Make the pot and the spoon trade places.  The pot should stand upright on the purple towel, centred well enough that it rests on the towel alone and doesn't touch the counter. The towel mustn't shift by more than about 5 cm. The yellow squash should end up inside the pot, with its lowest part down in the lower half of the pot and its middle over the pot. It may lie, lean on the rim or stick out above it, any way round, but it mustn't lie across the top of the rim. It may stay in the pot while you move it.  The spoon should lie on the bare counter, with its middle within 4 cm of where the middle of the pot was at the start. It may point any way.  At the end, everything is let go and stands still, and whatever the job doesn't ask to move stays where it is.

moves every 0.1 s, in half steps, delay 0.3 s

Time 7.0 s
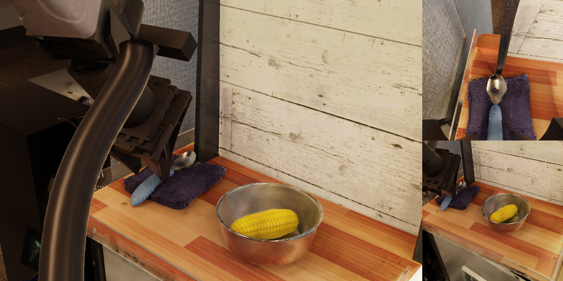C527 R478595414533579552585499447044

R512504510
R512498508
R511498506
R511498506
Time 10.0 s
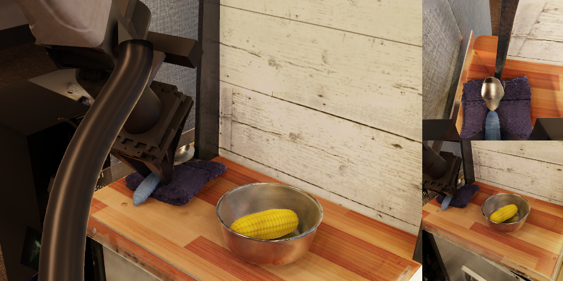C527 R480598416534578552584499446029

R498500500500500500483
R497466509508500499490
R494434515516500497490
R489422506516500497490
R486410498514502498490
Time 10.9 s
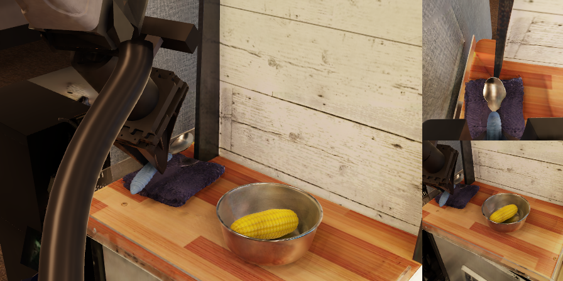C527 R479591414534578553585500447017

R487488486
R490488488
R492486487
R494488487
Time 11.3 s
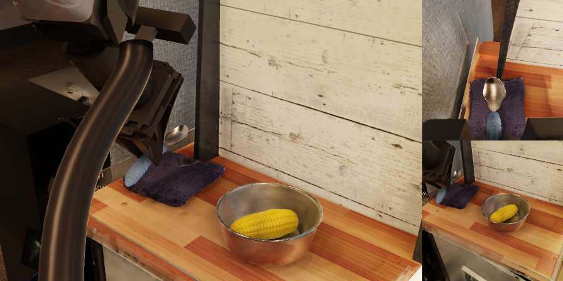C527 R478590414533578554585500447017

R494490487
R494492487
R494492487
R496492490
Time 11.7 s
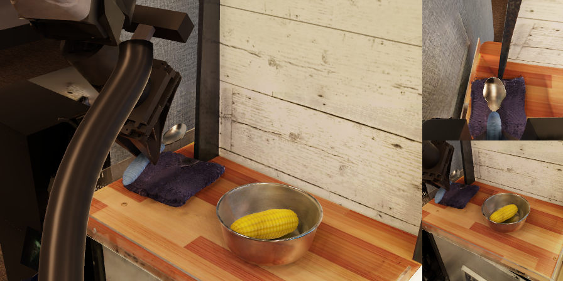C527 R477589414533577554585500447017

R499496494
R499500496
hold
hold
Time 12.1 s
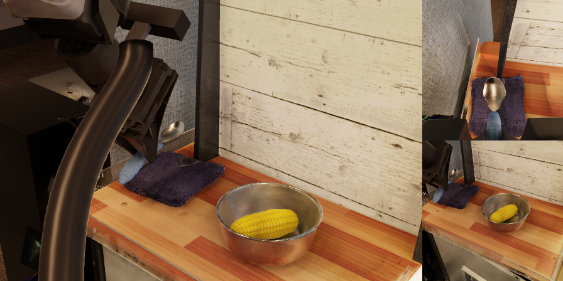C527 R477588413534577555584501446017

hold
hold
R517502479496502501490
R533506458494506503490
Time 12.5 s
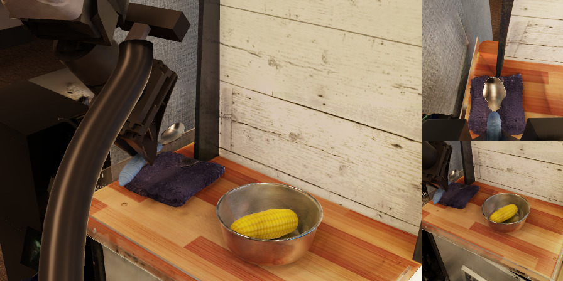C527 R476588412535577554584500446017

R546508437492512503490
R558510427491516506490
R546510437491512506490
R539516445491508506490
R532520452491504506490
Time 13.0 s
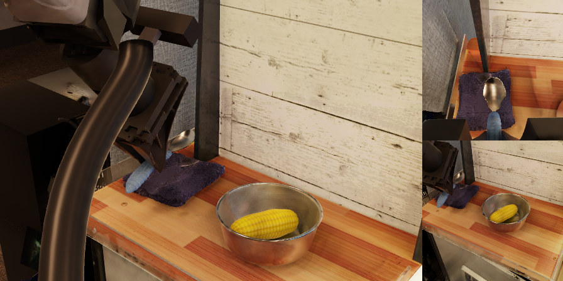C527 R481588406537578551581500441017

R530524452491504506490
R519518468492500503490
R510522478494498503490
R508524486
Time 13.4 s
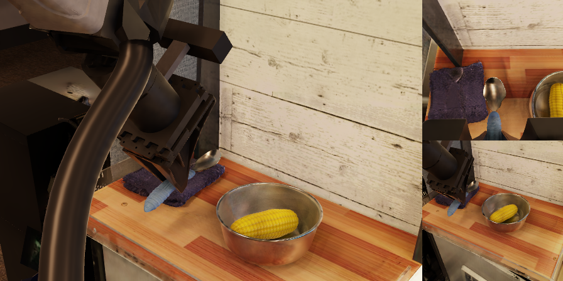C527 R488590397539580546576500435017

R510526486
R510526486
R508524488
R505524491496496503490
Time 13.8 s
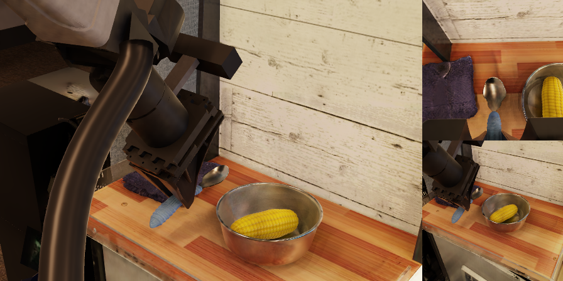C527 R489593394539581544575500434017

R505526493496496503490
R503530493494496503490
R503530491492496503490
R503528491492496503490
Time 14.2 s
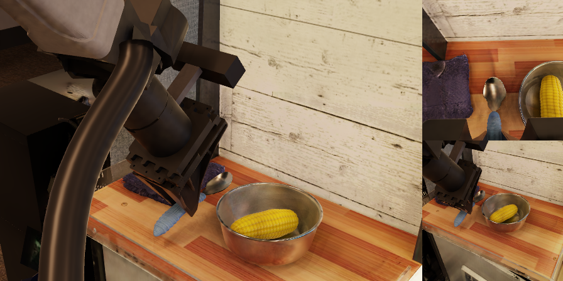C527 R490595393540580545575500433017

R503528491492496503490
R503526491492496503490
R503526491490498504490
R503526491490498504490
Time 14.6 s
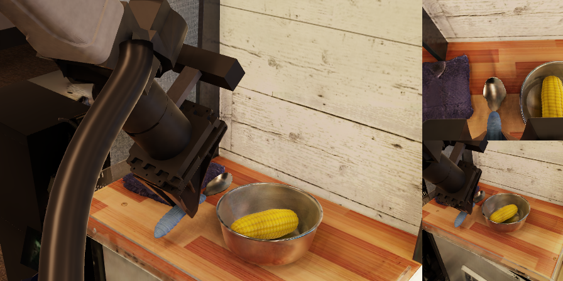C527 R490595394540579546575500434017

R503524491491498506490
R503518493494498503490
R502508498
hold
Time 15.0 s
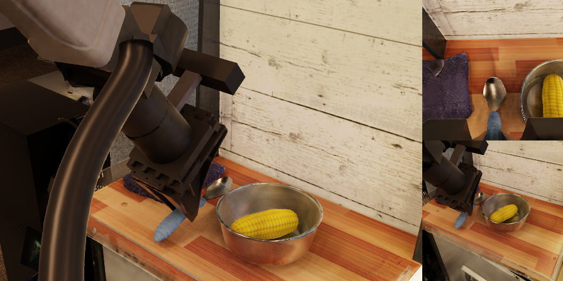C527 R490597393540580545575500434017

hold
hold
hold
hold
